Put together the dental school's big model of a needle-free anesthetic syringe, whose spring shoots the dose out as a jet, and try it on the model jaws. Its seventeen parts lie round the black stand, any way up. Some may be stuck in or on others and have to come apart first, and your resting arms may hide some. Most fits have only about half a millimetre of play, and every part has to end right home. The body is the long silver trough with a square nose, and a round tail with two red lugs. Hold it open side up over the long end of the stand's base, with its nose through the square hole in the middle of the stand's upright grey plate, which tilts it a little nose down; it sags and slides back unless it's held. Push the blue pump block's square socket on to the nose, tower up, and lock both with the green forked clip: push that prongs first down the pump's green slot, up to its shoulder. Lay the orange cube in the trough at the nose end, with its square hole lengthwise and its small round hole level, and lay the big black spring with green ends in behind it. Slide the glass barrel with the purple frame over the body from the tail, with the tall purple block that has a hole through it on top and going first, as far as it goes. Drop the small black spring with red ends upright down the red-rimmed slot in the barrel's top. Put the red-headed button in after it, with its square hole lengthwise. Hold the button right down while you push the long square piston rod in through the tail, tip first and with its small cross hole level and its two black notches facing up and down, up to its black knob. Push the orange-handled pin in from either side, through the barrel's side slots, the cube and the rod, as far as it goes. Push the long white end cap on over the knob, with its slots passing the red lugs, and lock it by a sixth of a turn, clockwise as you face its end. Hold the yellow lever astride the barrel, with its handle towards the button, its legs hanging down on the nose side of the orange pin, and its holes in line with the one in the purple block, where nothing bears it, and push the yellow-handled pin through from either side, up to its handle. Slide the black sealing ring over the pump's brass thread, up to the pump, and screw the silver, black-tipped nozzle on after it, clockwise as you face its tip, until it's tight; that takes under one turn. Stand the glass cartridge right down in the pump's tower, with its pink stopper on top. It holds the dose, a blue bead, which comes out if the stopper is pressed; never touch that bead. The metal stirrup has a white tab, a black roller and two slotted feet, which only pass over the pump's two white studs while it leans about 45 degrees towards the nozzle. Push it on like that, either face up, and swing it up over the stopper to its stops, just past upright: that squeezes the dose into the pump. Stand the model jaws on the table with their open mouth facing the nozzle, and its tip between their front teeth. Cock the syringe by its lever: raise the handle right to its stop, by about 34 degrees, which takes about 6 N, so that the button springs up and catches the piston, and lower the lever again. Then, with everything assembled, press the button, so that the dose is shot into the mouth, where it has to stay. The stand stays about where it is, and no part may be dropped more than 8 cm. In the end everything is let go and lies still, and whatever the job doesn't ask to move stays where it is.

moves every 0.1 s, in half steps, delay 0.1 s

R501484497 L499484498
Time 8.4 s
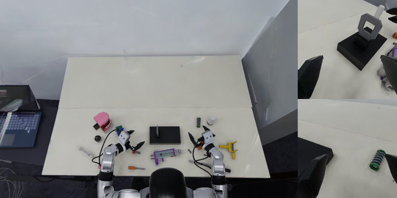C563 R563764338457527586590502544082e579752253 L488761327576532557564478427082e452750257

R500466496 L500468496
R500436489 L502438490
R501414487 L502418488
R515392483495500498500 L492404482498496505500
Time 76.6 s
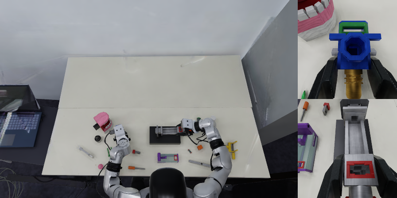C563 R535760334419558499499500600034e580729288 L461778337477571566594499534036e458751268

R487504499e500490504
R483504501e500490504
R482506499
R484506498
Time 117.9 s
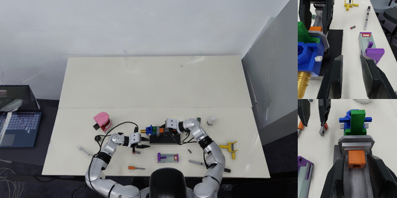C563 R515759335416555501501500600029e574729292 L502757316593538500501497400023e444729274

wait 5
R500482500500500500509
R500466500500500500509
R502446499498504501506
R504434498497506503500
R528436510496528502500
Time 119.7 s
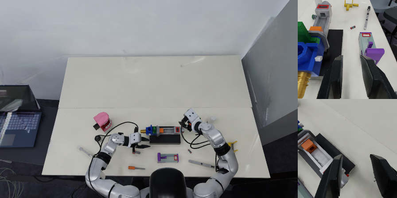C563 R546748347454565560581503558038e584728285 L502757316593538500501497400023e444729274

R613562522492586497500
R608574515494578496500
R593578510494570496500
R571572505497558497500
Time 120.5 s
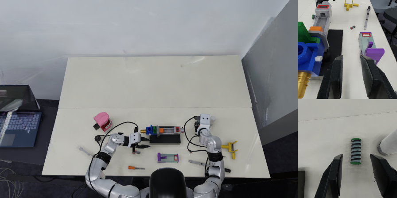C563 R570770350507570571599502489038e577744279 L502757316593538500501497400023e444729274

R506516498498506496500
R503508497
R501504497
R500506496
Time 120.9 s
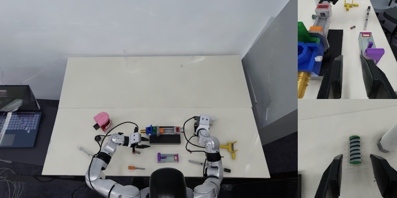C563 R571772350509570571599501486038e575745279 L502757316593538500501497400023e444729274

R500506496
R499504498
hold
hold
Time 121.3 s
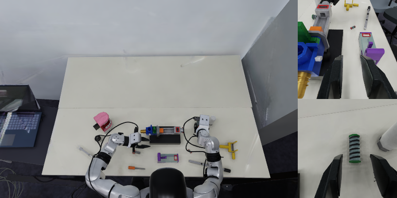C563 R571772349510571570599500486038e575745279 L502757316593538500501497400023e444729274

hold
R501514508
R503524516
R504526516
R504520516
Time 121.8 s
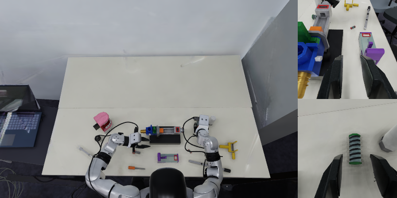C563 R571776351510571570599500486038e575745279 L502757316593538500501497400023e444729274

R503516516
R503514516
R503508512
R500508511
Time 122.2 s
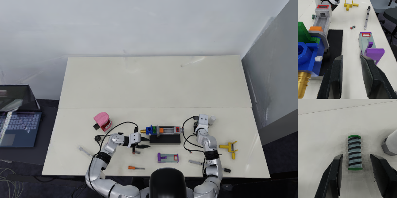C563 R572779353511571570599500485038e575745280 L502757316593538500501497400023e444729274

R498508512
R501510513
R498512512
R498508510
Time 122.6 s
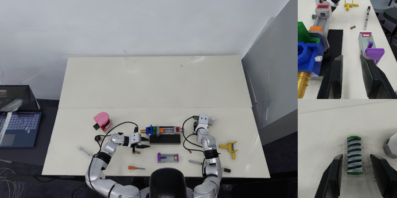C563 R573781354511571570599500485038e574744281 L502757316593538500501497400023e444729274

R499502507
R498496505
R497496503
R497496503
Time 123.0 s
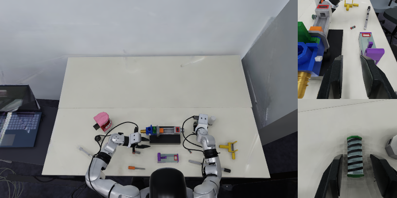C563 R572782354510571570599500485038e574744281 L502757316593538500501497400023e444729274

R497494503
R497496503
hold
hold
hold
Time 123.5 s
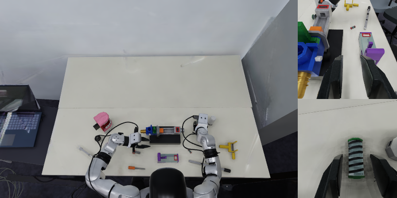C563 R572781355510570570599500486038e574744281 L502757316593538500501497400023e444729274

hold
R500500500500500500462
R500500500500502500462
R500500500500502500476
R502500499500500500481
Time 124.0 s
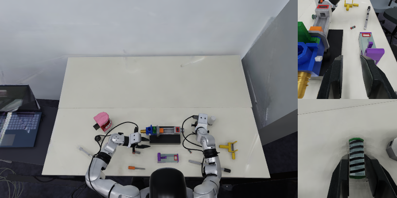C563 R572781355510570570599500486020e574744281 L502757316593538500501497400023e444729274

R502500499500500500481
R502500499500500500481
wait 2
R502488499
R502478499
R500468500
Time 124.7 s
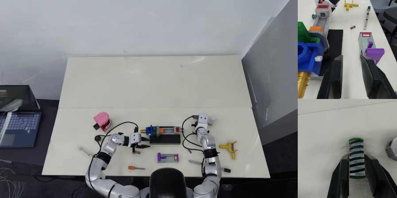C563 R573780354511571570599499485020e574744281 L502757316593538500501497400023e444729274

R496464502
R496474502
R496488502
R497494503
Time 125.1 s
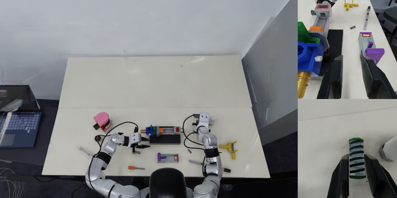C563 R573776354511571570599499486020e575743282 L502757316593538500501497400023e444729274

R497494503
R497496503
R496496502
hold
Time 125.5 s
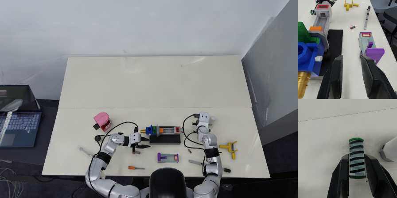C563 R572776355510570570599500486020e575743282 L502757316593538500501497400023e444729274

hold
hold
hold
R492494497500488500490
R486488493500476500490
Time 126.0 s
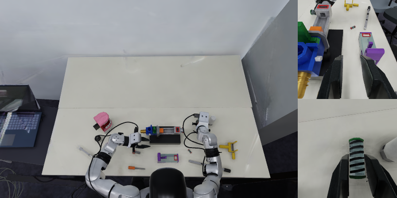C563 R572775355510570570599500486020e576742282 L502757316593538500501497400023e444729274

R477482488499460498490
R466484482497448499490
R463482479495434498490
R459480476495424498490
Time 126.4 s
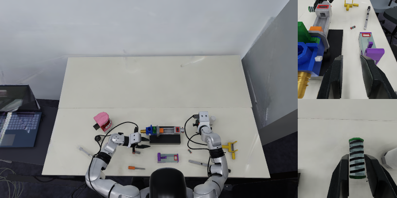C563 R568770353489570571599500516020e582737281 L502757316593538500501497400023e444729274

R463470479499420498490
R460464482500416500490
R448446481501416497490
R442432477500418496490
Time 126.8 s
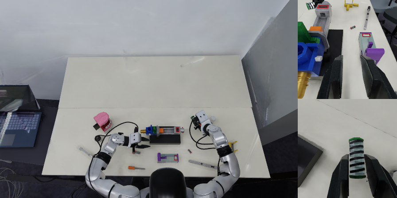C563 R560761351456569557579499562020e587726282 L502757316593538500501497400023e444729274

R421424468498426494490
R410424462494434492490
R401444455493438490490
R398464450491438489490
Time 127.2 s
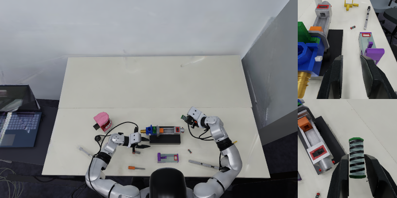C563 R543745345437571533543497590020e584717288 L502757316593538500501497400023e444729274

R407496450492442491490
R423514457494446492490
R445530467496456495490
R459534474498462496490
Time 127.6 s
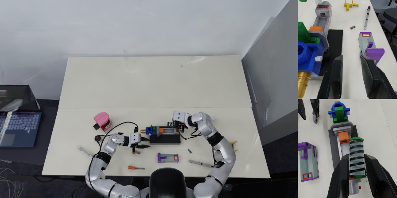C563 R526746336433574506508500600020e579715293 L502757316593538500501497400023e444729274

R482534488501480497490
R497532499502492499490
R504522505
R503510507
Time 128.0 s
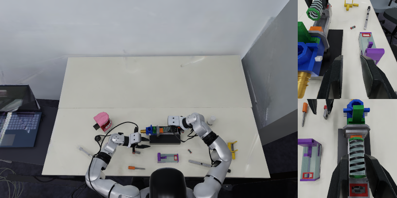C563 R524751333433575498498501600020e577717294 L502757316593538500501497400023e444729274

R503502507
R502502506
R502502506
R502502506
R502502506
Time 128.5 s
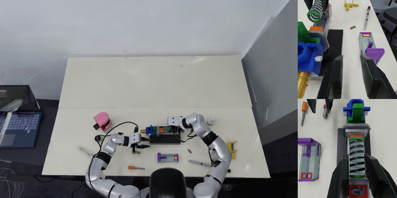C563 R524752334434575499499500600020e576718294 L502757316593538500501497400023e444729274

hold
hold
hold
hold
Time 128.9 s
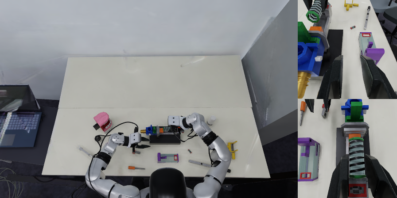C563 R524752334433575499499500600020e576718294 L502757316593538500501497400023e444729274

hold
R502504499
R503508501501500497490
R503508501
R500506500
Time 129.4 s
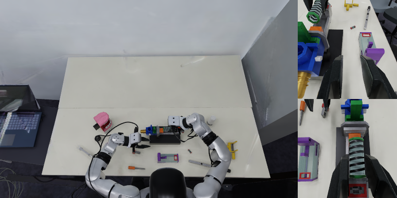C563 R525752335434575500500500600020e576718294 L502757316593538500501497400023e444729274

R500508500
R501510497
R502510499
R502508499
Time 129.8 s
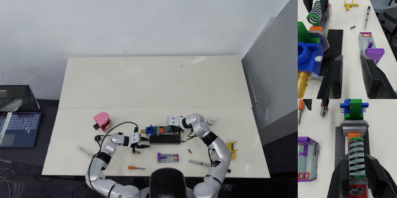C563 R525753335434575500500500600020e576719294 L502757316593538500501497400023e444729274

R502512499
R504518498
R501514497
R501514497
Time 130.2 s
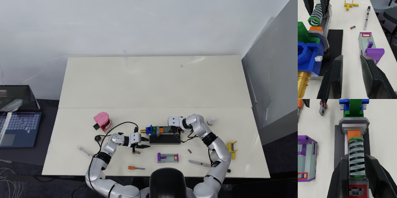C563 R525755335434575500500500600020e576720294 L502757316593538500501497400023e444729274

R502516499
R501514497
R502512499
R502512499
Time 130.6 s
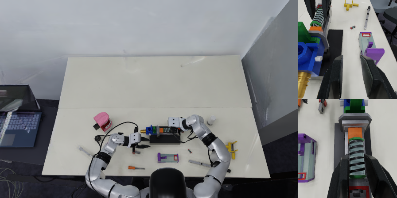C563 R525757335434575500500499600020e576721294 L502757316593538500501497400023e444729274

R501510497
R501506497
R499504498
R499504498
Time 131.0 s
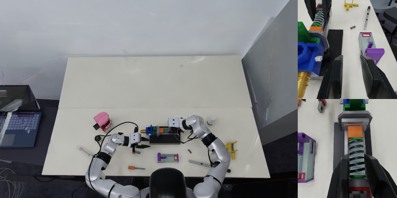C563 R525758335434575500499499600020e576721294 L502757316593538500501497400023e444729274

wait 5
R500500500
hold
hold
hold
R500500500500500500514
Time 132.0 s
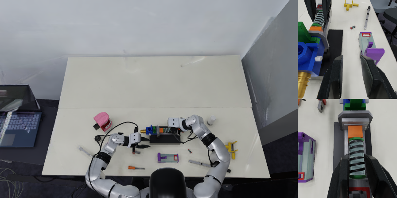C563 R525758335434575500499499600020e576721294 L502757316593538500501497400023e444729274

R500500500500500500508
R500500500500500500505
hold
hold
